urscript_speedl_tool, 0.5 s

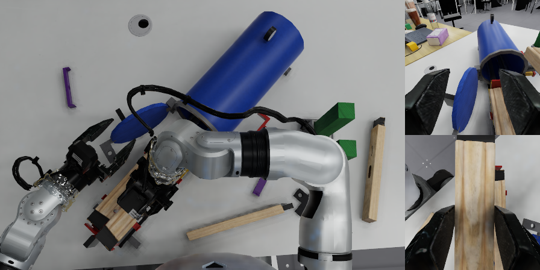R -108 637 29, -45 79 -41, -75 -8 66, 36. L -143 622 147, 63 23 74, 75 8 -66, 49. Camera 839, 0 97 23, 100 0 0

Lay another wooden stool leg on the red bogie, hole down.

speedl(in_tool([-0.013, -0.006, 0.073, 0.14, -0.11, 0.04]), a=5) # right
rq_move(192) # right
speedl(in_tool([-0.029, -0.048, -0.017, 0.14, -0.24, -0.15]), a=5) # left
rq_move(98) # left
